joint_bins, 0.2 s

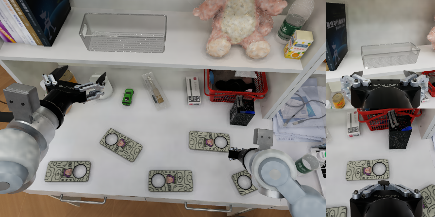R joints -44 32 -7 118 116 -41 65, 466 -239 111, 46 8 -89, -2 -99 -10, 0. L joints 24 -23 0 -136 -108 33 -61, 532 208 438, 92 -12 -37, -13 -99 0, 101. Camera 170 -18 922, 48 4 -88, 8 -100 0

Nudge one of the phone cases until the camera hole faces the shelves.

158 130 96 112 149 128 131 0 121 132 136 128 127 124 130 255
